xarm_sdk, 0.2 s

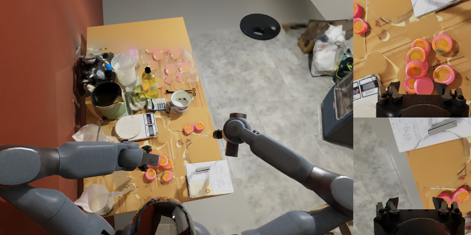R 488 -220 163, 36 -2 -93, 5 100 0, 67. L 369 122 116, 31 -10 -95, -94 9 -32, 69. Camera 16 -27 1146, 49 3 -87, 7 -100 1
right.set_servo_cartesian([487.9, -220.5, 162.5, -179.7, 20.9, 177.0])
right.set_gripper_position(552)
left.set_servo_cartesian([369.4, 122.1, 116.0, -161.6, -3.8, -97.0])
left.set_gripper_position(568)

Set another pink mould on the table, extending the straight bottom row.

right.set_servo_cartesian([487.8, -220.4, 162.6, -179.7, 20.9, 177.0])
right.set_gripper_position(561)
left.set_servo_cartesian([376.1, 108.4, 92.7, -162.2, -4.2, -96.9])
left.set_gripper_position(577)
